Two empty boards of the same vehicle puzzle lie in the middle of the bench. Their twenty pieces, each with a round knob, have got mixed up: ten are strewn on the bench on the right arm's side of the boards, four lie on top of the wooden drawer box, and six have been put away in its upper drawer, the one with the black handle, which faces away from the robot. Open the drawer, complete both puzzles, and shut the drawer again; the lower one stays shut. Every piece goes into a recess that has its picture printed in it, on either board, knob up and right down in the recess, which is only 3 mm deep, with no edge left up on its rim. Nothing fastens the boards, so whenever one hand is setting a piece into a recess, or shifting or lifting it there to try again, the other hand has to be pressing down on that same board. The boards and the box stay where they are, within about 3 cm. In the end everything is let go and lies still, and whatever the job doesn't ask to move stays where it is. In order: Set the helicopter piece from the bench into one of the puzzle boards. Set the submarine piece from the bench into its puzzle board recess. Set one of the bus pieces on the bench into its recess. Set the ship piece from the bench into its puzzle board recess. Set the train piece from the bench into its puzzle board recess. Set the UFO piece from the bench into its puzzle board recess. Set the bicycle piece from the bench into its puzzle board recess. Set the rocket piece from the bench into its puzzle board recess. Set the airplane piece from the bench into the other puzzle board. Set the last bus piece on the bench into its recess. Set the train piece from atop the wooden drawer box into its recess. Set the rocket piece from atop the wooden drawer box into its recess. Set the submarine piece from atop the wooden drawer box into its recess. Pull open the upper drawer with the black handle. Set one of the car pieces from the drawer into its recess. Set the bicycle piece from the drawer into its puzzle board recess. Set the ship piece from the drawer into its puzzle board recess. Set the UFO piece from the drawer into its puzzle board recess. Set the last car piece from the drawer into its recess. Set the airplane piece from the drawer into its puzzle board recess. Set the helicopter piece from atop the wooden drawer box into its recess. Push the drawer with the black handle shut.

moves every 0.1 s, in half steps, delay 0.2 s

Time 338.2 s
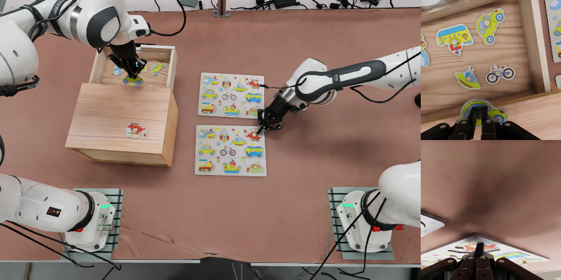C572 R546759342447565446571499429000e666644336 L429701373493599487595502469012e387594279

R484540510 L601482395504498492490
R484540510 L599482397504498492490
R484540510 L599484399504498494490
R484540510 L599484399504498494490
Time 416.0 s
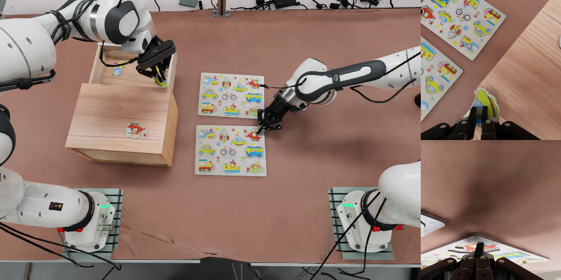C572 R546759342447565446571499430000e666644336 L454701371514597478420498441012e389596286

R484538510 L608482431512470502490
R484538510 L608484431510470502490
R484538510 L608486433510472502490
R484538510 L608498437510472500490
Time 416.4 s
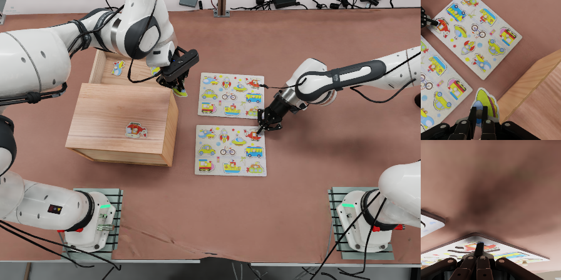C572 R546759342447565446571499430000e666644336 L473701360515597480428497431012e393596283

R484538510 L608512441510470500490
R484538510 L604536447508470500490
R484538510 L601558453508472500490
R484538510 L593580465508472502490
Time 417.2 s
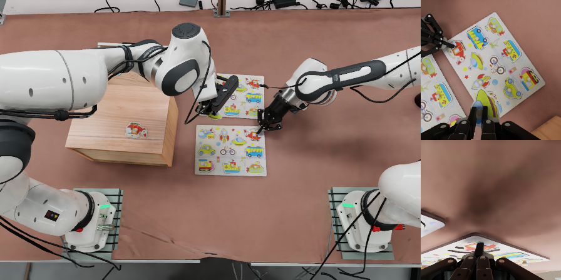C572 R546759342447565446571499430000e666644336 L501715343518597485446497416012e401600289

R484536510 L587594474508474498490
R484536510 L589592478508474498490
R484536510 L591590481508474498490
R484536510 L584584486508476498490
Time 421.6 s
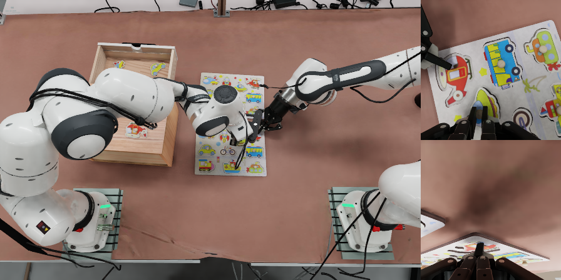C572 R546759342447565446571499430000e666644336 L525756335521598494472500404012e425622304

R484538510 L498512496
R484538510 L498514496
R484538510 L498514496
R484538510 L498514496
R484538510 L498516496
R484538510 L498516494
R484538510 L500516494
R484538510 L500516496
R484538510 L500514496
R484538510 L500514496
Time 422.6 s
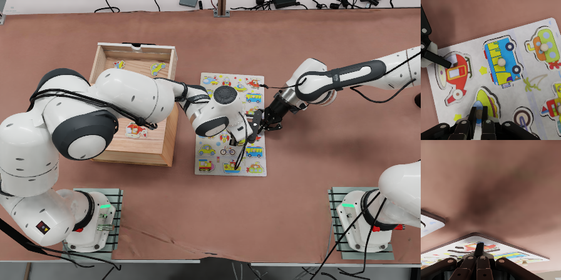C572 R546759342447565446571499430000e666644336 L525757335520598494472500404012e425622304

R484538510 L500516496
R484538510 L500516496
R484538510 L500518496
R484538510 L500518496
R484538510 L500518496
R484540510 L500518496
R484540510 L500516498
R484540510 L500514498
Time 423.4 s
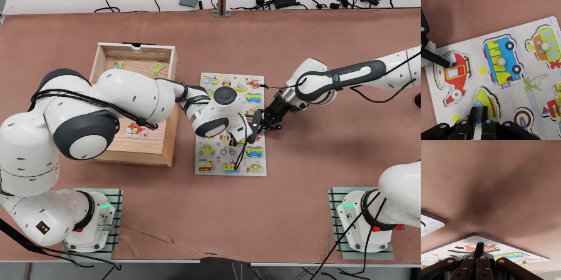C572 R546759342447565446571499430000e666644336 L525758335520598494472500404012e426623304

R484540510 L502512498
R484540510 L502512496
R484540510 L502512496
R484540510 L502512496
R484540510 L502512498
R484540510 L502512498
R484540510 L502512498
R484540510 L502510498
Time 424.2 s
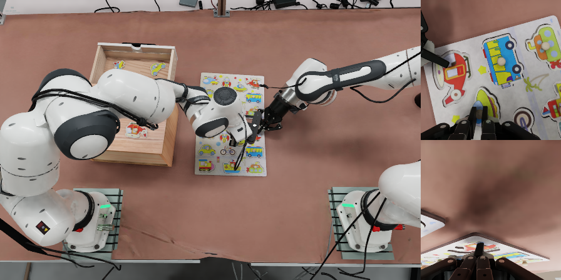C572 R546759342447565446571499430000e666644336 L525759335520598494472500404012e426623304

R484540510 L502508498
R484540510 L502506500
R484540510 L502504500
R484540510
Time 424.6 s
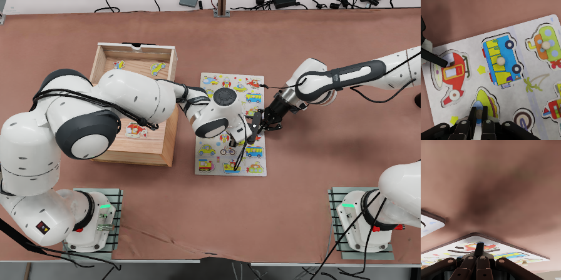C572 R546759342447565446571499430000e666644336 L525760335520598494472500404012e426623304

R484540510
R484540510
R484540510
R484540510
R484540508
R484540510
R484542510
R484542510
R484542510
R484542510
R484542510
R484542510 L500502500502500500518
R484542510 L500502500502500500518
R484542510 L500502500500500500518
R484542510 L498502498500500500507
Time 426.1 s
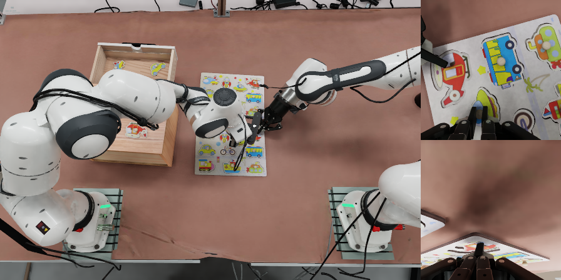C572 R546759342447565446571499430000e666644336 L525760335521598495472501404023e426623304

R484540510
R484540510
R484540510
R484540510
R484540510
R484540510
R484538510
R484538510
R484538510
R484538510
R484538510
R484536510
R484536510
R484536510
R484536510
R484536510
R484536510
R484536510
R484518510 L498482498500498502500
R484502510 L498464498500496502500
R486478516508502494500 L492434504500484502500
R487454522516502486500 L486402508500474502500
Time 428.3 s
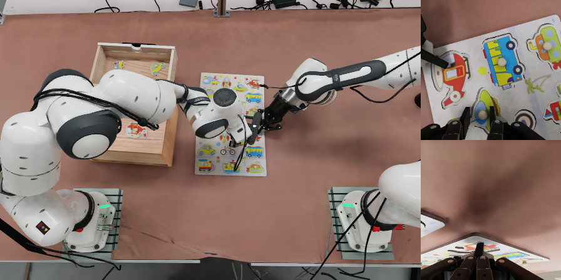C572 R546759342447565446571499430000e666643336 L525760335521598495472501404030e426623304

R497438546525502475500 L467368523500462504500
R510432564531502465500 L449344533500454504500
R517454552527500469500 L449370527502464504500
R522476557525500469500 L439382528502468504500
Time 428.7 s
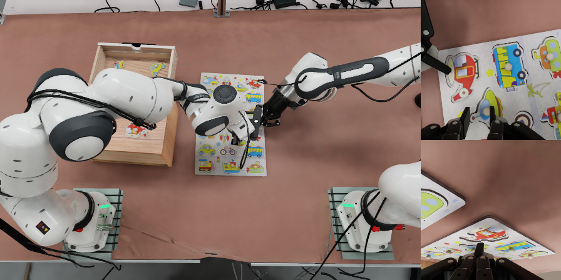C572 R543752346448569450570502429000e664639334 L525752337521598497485500401030e424620302

R522492561523500469500 L435398528500468504500
R518500571523500471500e439456480 L435406532498466504500
R516508582523500471500 L435404538498464502500
R513512592523500469500 L435398538498462502500
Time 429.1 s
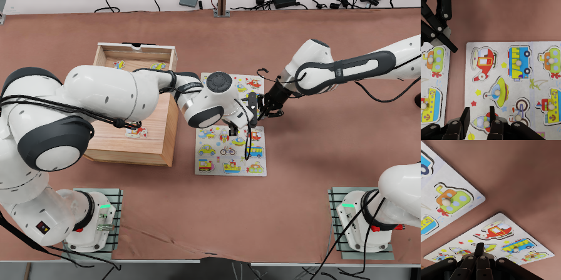C572 R546746353457581459571502429000e657626328 L519738342520598502501501400030e417611296

R513512596523502469500 L437396536498464502500
R510518584521502473500 L435394534498464502500
R508526572519502477500 L435392532498464500500
R506532560517502478500 L437396532498464500500
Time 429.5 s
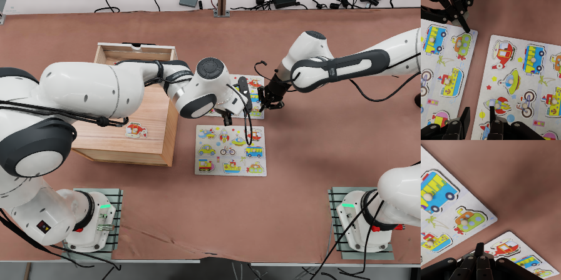C572 R548746365468590470571502430000e649621326 L511727350517598505521501402030e411605291

R505536546511502482500 L435396532498462500500
R501538536506504486500 L435398532498462500500
R499538530504504490500 L437400530496464500500
R497536524504504492500 L433406534496464500500
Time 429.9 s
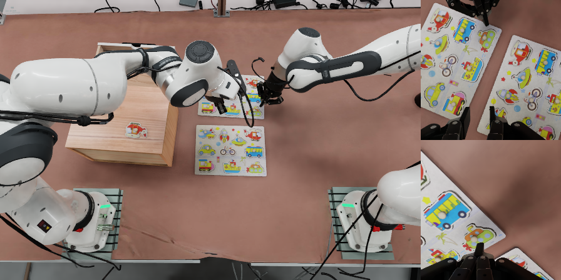C572 R549749370474593475572501430000e644620326 L503716357515598508539502408030e406601287

R495532522502504494500 L431412538496464500500
R491530520 L431418540496464500500
R489528520 L429430544496464498500
R487526520 L427438548496464498500
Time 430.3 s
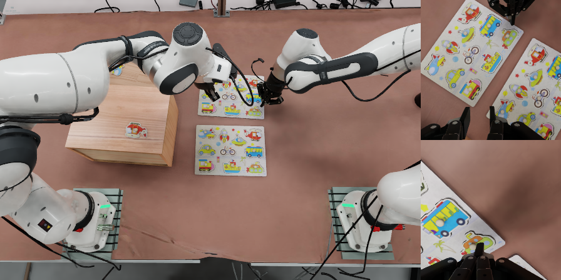C572 R551751371476594476572500430000e643621326 L493707364512599510554502416030e401598284

R487526520 L429446548496464498500
R485524520 L427454550496464498500
R486522516 L427460550496464498500
R488518510 L429462550496464498500
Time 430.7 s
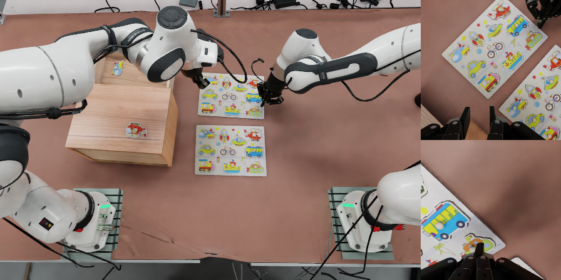C572 R551752372478595477571499430000e643622327 L482703372510599512569502427030e398597283

R492512508 L427462552498464498500
R496508508 L426462554498464498500
R496506508 L428462554498466500500
R496506506 L428462556498466500500
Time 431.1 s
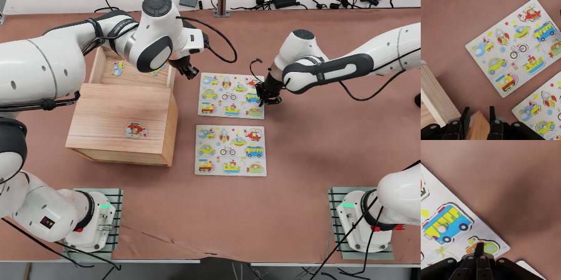C572 R550754373477594476571499429000e642623328 L471704381508599512581501441030e396597284

R496506506 L428462558498464500500
R496508504 L430464560498464500500
R496508504 L428466564498464500500
R496508504 L430470566498466500500
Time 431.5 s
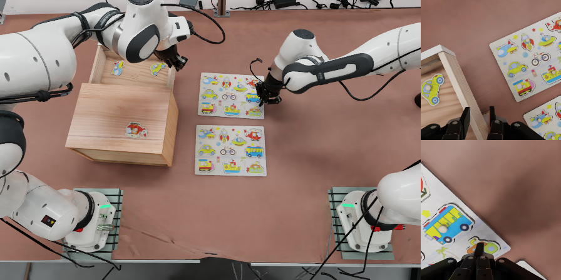C572 R550754373477594476571499429000e642623328 L459703389506599513590500457030e394597286

R496508504 L432472568498466500500
R498508506 L434486570498466500500
R496506504 L436498572496464502500
R496504504 L440506570496466502500
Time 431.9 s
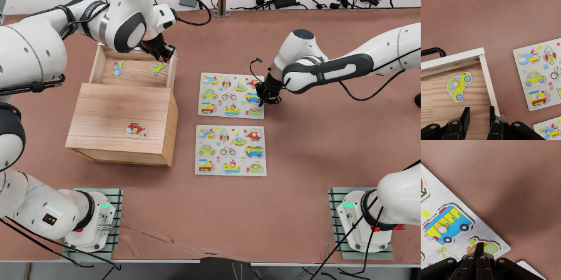C572 R550754373477595477571499429000e642623328 L447702397504599513596500474030e393598288

R498502504 L454528559498476502500
L469548549498484500500
L479556541500490500500
L491540536
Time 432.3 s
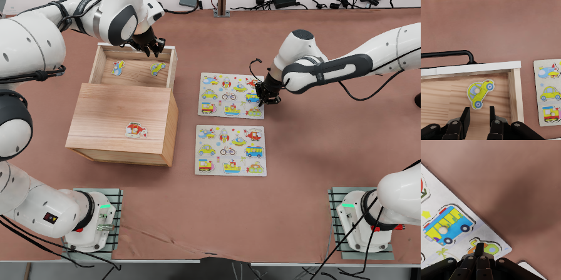C572 R549754373477595477570499429000e642624328 L439706403502599511599500487030e393599293

L497534528
L501524522
L503518518
L502514516
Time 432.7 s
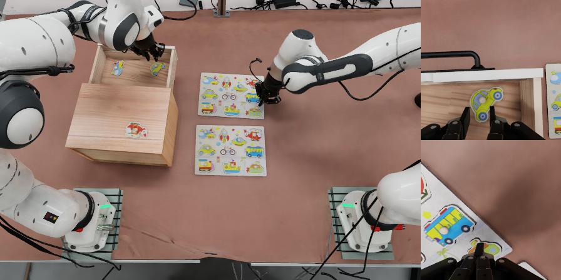C572 R549754373477595477570499429000e642624329 L437718406501599510599500490030e395603299

L500502514
L500500512
L500496512
L500498510
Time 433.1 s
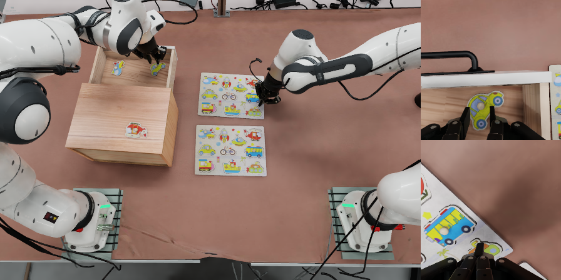C572 R549754373477595477570499429000e642624329 L437722407501599510599500490030e396604301

L500500510
L500498510
L500496512
L500494512
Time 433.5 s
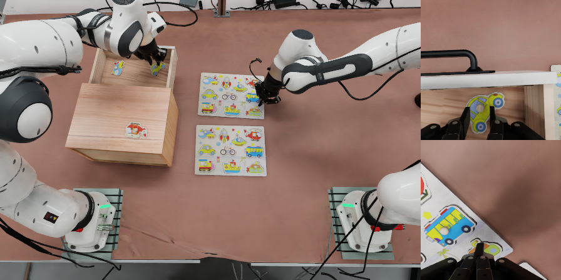C572 R549754373477595477570499429000e642624329 L437725407501599510599500490030e396605302

L500490512
L500486512
L500484512
L500482512
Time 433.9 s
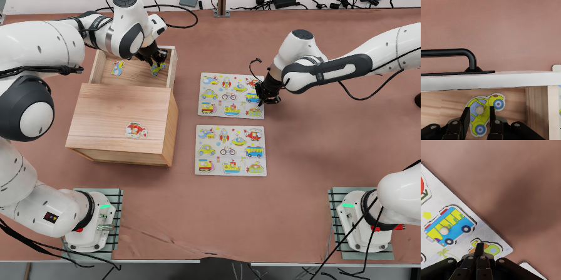C572 R549754373477595477570499429000e642624329 L437726407501599510599500490030e396605302

L498482510
L498484508
L500486504
L502486502
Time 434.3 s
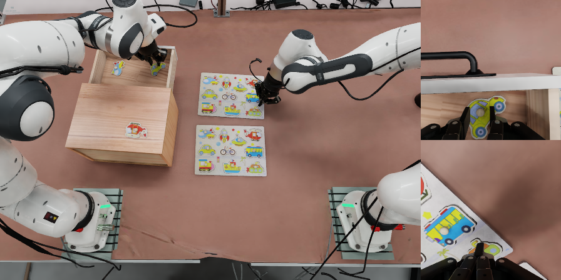C572 R549754373477595477570499429000e642624329 L437726408501599511600500490030e396605303

L502486502
L502486502
L502486502
L502486500
L502488500
L502490498
L500492496
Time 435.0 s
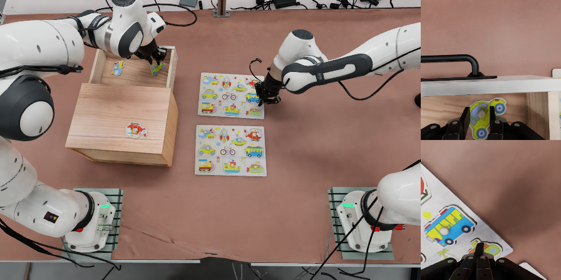C572 R549754373477595477570499429000e642624329 L437725409501599512600500490030e396605303

L500494494
L500494494
L500494494
L500494494
L500494494
L500494494
L500494494
L498496494
L498500494
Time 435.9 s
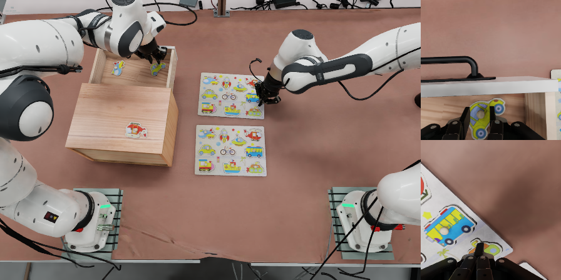C572 R549754373477595477570499429000e642624329 L437724409502599512600500490030e396605302

L498502494
L498502494
L498502494
R504506500 L498502494
R506514500 L498502496
R508524500
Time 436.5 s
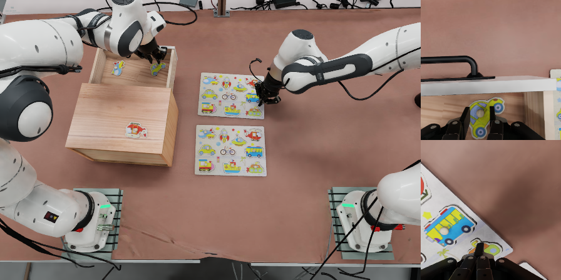C572 R549755373477595477570499429000e642624329 L437724409501599512600500490030e396605302

R506530500
R500530498
R496530498
R492528498
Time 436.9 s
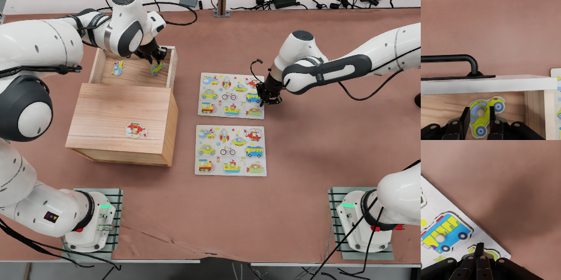C572 R551757374479595477570498429000e642625329 L437724408501599512600500490030e396605302

R492526498
R492526500
R492526500
R492526500
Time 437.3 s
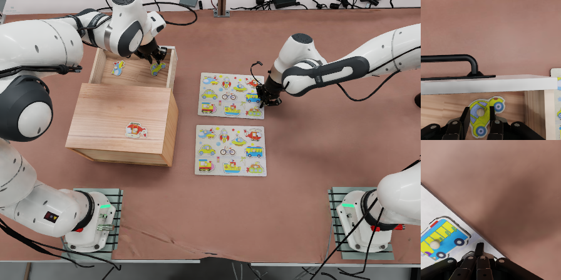C572 R552760374479595477570499429000e642626330 L437724408501599512600500490030e396605302

R492526500
R492524500
R492524500
R492524500
R492524500
R492522500
R492522500
R492522500
R492522500
R492522500
R492522500
R492522500
R492522500
R492522500
R492522500
R492522500
R492522500 L500506498
R492522500 L500514498
R492522500 L500518498
R492520500 L502520500
R492520500 L502522504
R492520500 L504522508
